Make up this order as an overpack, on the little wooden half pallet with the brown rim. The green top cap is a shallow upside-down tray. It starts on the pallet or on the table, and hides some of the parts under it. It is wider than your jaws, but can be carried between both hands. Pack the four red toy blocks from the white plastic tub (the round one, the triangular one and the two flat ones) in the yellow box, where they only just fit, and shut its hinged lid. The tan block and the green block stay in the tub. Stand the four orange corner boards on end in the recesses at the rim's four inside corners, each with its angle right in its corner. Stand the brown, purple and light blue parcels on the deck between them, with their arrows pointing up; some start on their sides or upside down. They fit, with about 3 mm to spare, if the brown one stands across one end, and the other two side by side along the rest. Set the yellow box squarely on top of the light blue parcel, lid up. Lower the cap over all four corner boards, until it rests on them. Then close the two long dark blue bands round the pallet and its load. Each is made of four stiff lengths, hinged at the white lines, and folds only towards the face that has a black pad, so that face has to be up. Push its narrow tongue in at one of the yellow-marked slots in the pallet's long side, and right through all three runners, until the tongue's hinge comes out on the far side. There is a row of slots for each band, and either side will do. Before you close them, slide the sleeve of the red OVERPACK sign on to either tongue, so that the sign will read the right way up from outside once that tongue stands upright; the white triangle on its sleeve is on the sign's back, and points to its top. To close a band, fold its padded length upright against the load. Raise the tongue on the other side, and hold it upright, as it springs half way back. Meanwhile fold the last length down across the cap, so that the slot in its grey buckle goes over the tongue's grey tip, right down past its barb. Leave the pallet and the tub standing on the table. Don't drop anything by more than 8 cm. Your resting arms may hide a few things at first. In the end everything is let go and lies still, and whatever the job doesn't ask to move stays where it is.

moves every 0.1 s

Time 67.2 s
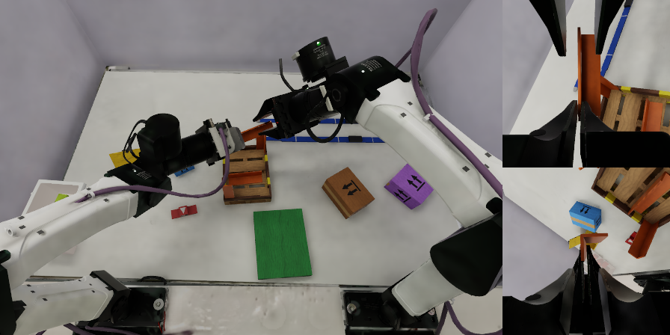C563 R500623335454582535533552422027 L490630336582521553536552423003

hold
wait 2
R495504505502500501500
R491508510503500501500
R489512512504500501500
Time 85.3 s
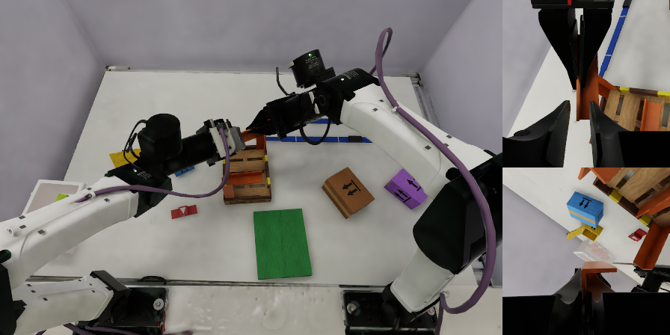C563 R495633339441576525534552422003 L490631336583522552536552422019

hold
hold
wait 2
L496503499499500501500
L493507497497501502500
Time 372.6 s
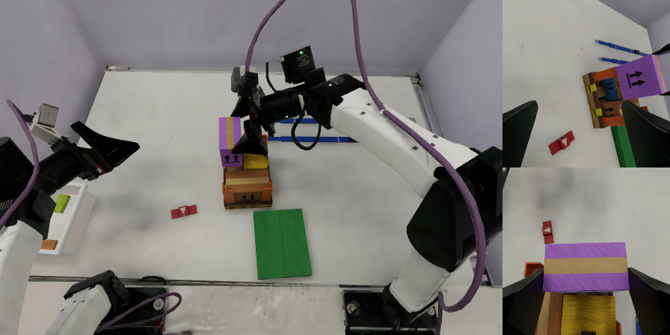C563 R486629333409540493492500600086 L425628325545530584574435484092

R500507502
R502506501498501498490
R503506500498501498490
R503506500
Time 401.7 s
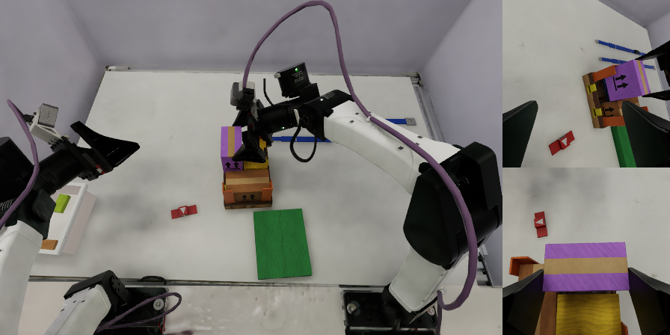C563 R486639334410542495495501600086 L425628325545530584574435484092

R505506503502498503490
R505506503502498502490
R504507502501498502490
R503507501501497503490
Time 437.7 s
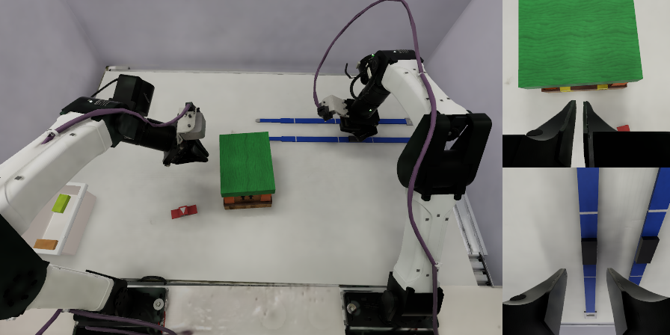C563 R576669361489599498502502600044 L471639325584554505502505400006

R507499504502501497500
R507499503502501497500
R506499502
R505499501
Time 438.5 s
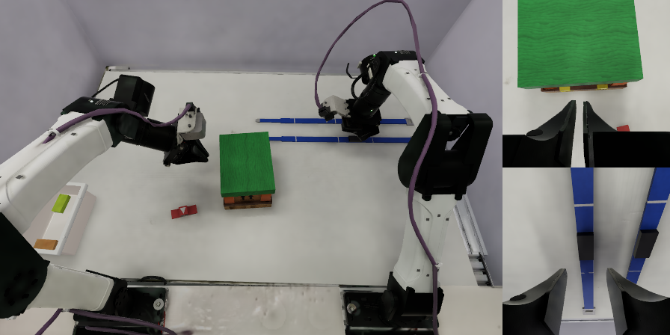C563 R578669362492600500503501600044 L471639325584554505502505400006

R499498500
R499498500
R499498500
R499498500
R499498500
R499498500
R499498500
R499498500
R499498500
R499498500
R499498500
R499498500
R499498500
R500506502501499501500
R500512504502499501500
R500515505
R498516504
R497514505
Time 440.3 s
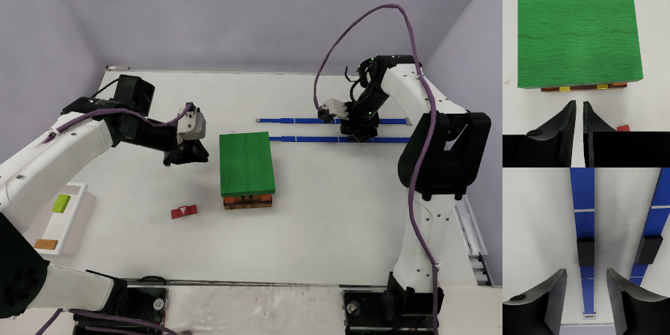C563 R578672362492600500503501600044 L471639325584554505502505400006

R496515503
R496513503
R495510503
R496510502501499500500
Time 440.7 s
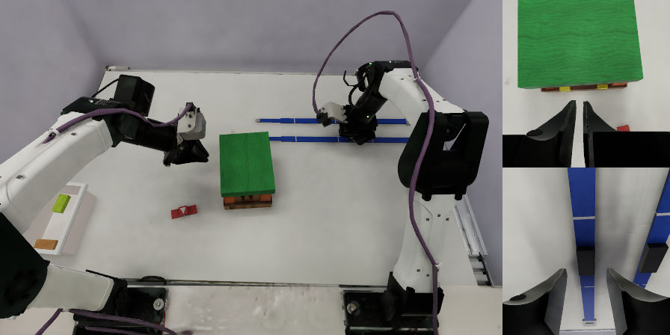C563 R578675362492600500503500600044 L471639325584554505502505400006

R497511500
R498511499499499500500
R498509499
R498506502
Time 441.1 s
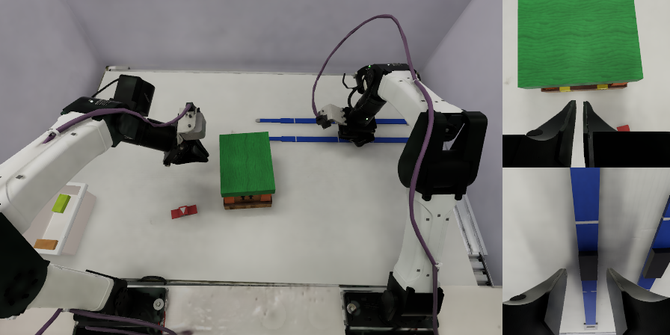C563 R578677361492600500503501600044 L471639325584554505502505400006

R498506502
R498506502
R498505502
R498505502
R498505502
R498505502
R498505502
R499505501
R499504501
R500502501
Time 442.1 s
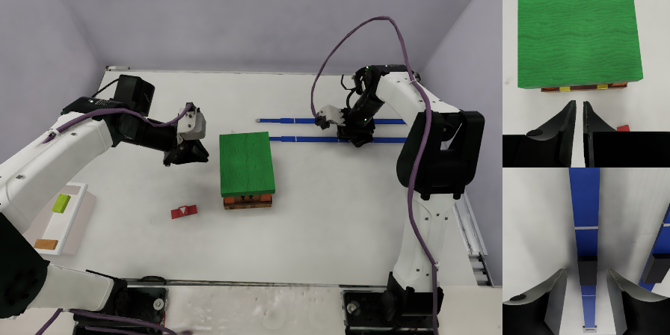C563 R578678361492600499502501600044 L471639325584554505502505400006

hold
hold
hold
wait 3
R500500500500500501465 L499496498501495512500
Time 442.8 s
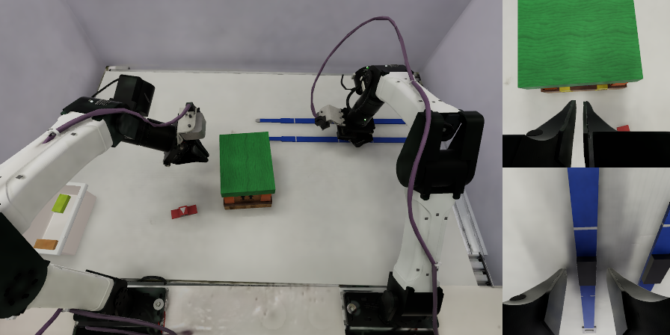C563 R578678361492600499502501600039 L471639325584554505502505400006

R500500500500500500465 L498492496502490524500
R500492497499500500475 L507489488511488538500
R501483494498500500491 L516486479519487547500
R507468494499500500491 L520490470524489551500
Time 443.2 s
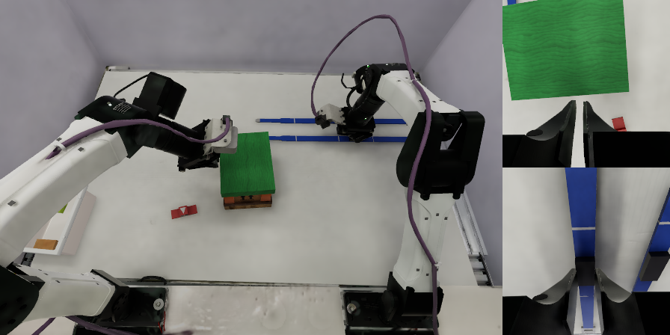C563 R578677362492600500502500600019 L480637318565575510497516401006

R514454493499501500491 L518494471526488553500
R527457487502502499490 L516495475528487552505
R539463481504504499490 L516494478530487552505
R541477464504504499490 L528508475528492546507
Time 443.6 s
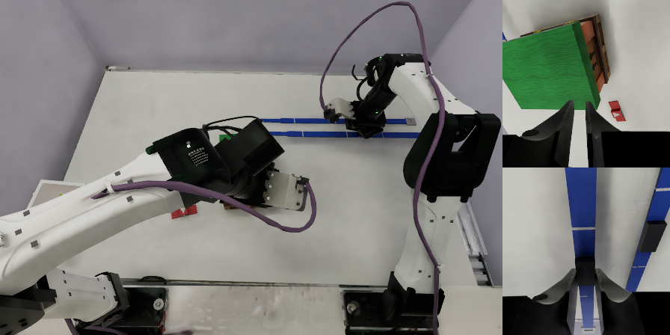C563 R584669359492600500503500600019 L496635302529592528479534408011

R535484456505503499490 L537518472525497540500
R525490451505501499490 L528546484520497526500
R518492452506500499490 L518566498516495513500
R517495453505500499490 L498574510513493506500
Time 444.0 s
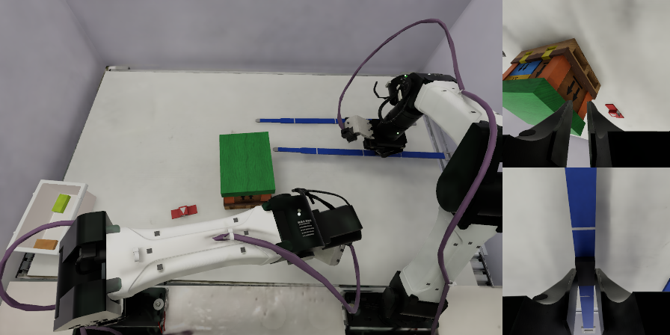C563 R591669341492600499505501600019 L509652291506593537463537415014

R519497452505501499490 L491574517511492503500
R517498460504501499490 L493555515510494502500
R513499466504501499490 L493536513509495502500
R507501475504500499490 L494515513509495500500
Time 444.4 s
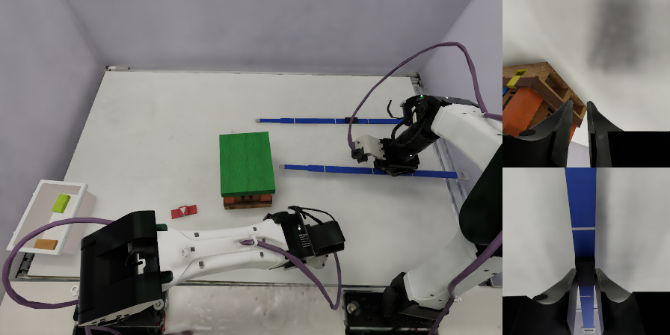C563 R594669328492600500506501600019 L507669291502592539463536415014

R503504476503500499490 L493504513509495500500
R498506477502499499490 L491502512508495501500
R493507477502498499490 L489501511508496502500
R493509475501498499490 L487501511508496503500
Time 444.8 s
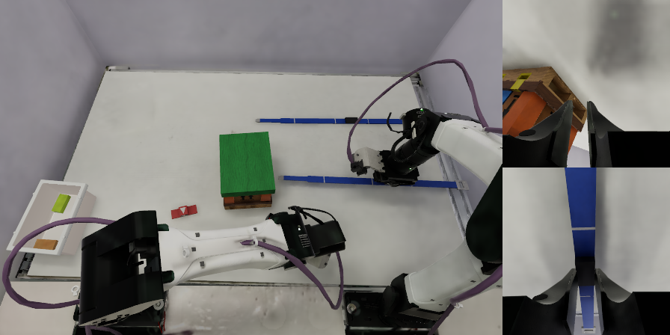C563 R594672322492600500505500600019 L508669292504592539464538415014

R493512472499499500490 L487501510508496503500
R496508480 L488500510507496503500
R498504488 L492498509506497502500
R500499495 L496497507504498501500
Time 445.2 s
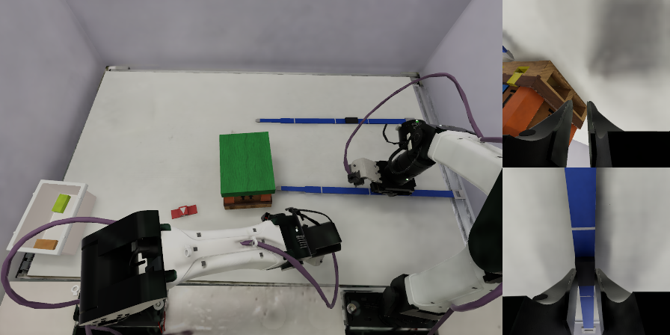C563 R592675317492600498504502600019 L506670294500590544465541416014

R500498496 L498497504
R499498494 L499499501
R499498493
R499498494
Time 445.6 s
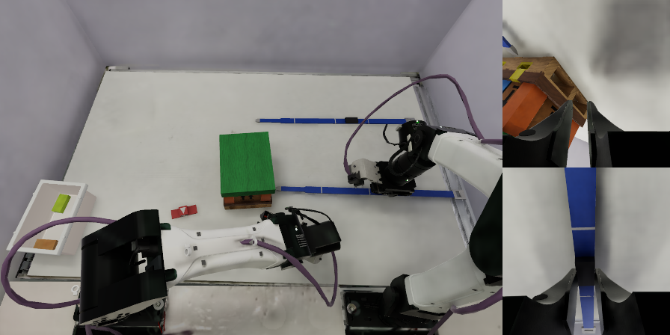C563 R592675316492600499504501600019 L505670295500589546466543417014

R500498496
hold
hold
hold
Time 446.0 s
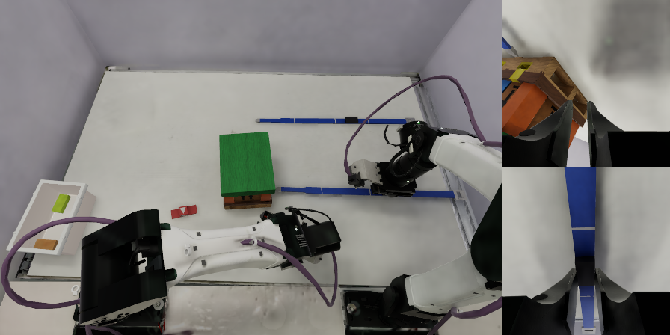C563 R592675316492600500504501600019 L505670295500589546466543417014

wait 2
R498500503
R496500505
R494500508500499500490
R494500510
R494500510500499500490
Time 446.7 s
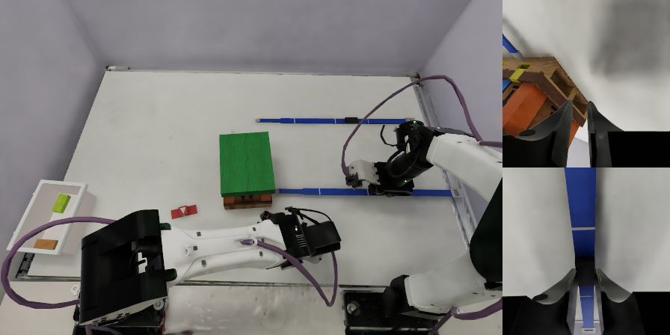C563 R590675316492600500502501600019 L505670295500589546466543417014

R493500509500499501490
R493501508
R495501507
R497501507
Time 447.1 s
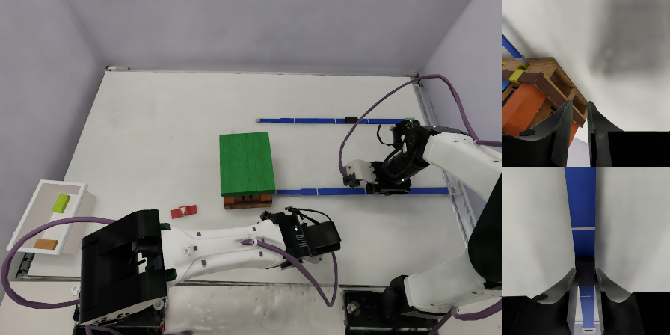C563 R588674317493600500500500600019 L505670294500589546466543416014

R498501506
R499501506
R499501506
R498501506
R498501506
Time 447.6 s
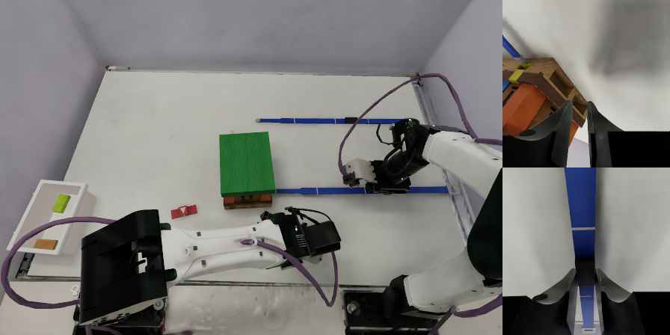C563 R589675318492600499500501600019 L505670294500589545466543416014

R498500503
R499499502
R499499500
hold
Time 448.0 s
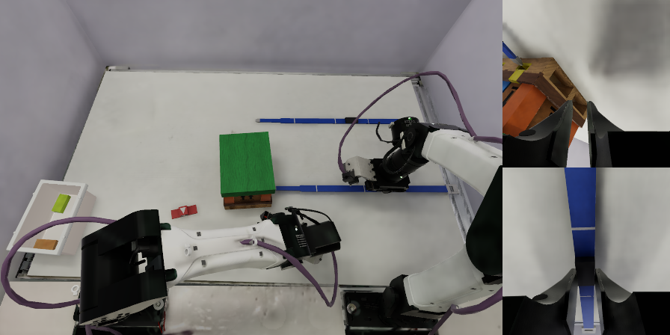C563 R588675319492600500501500600019 L505670294500589545466543416014

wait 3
R497500498
R494500497
R492500496
R491500496
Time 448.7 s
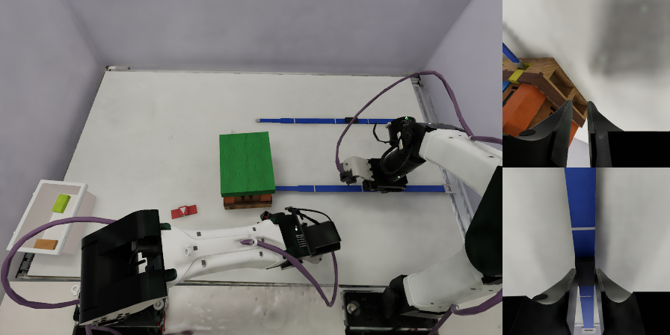C563 R586675319492600500501500600019 L505670294500589545466543416014

R491500496
R492500496
R495500496
R498500496
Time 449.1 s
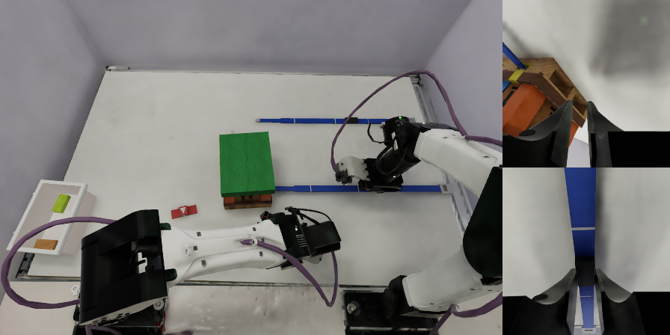C563 R584675319492600499501501600019 L505670294500589545466543416014

R500500496
R500500497
R500500497
R500500497
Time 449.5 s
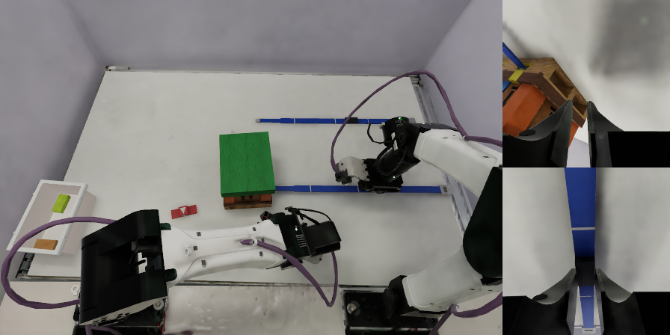C563 R584675318492600499501501600019 L505670294500589545466543416014

R500499498
hold
hold
hold
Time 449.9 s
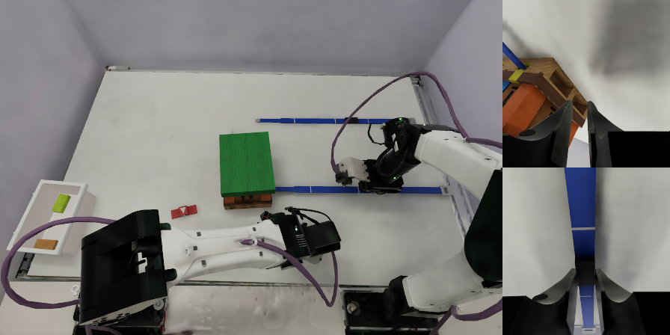C563 R584674318492600499501501600019 L505670294500589545466543416014

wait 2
L492480501497494500500
L484460501494489500500
L481437499492483498500
L483419499491479493500
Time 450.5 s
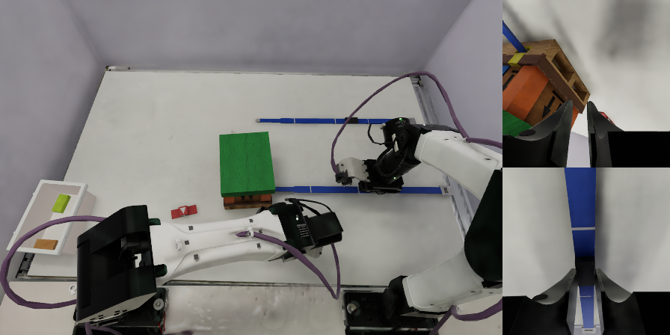C563 R584674318492600499501501600019 L503662295496591541472539412014

L484416501493472490500
L480424503492466490500
L478444508492458489500
L477462513492452487500
